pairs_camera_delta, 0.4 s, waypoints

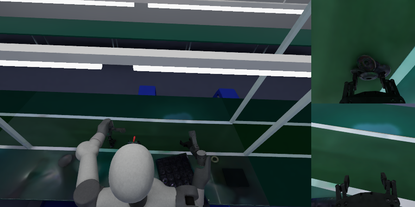R 247 308 1157, -20 -19 96, 97 -19 17, 70. L -426 364 1333, -12 72 69, 41 67 -63, 50. Camera 1246, 3 -70 -71

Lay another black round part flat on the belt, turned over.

L: position x=+1 y=+2 z=-1 rotation rx=-0.1 ry=+0.1 rz=-0.6 grip=-16
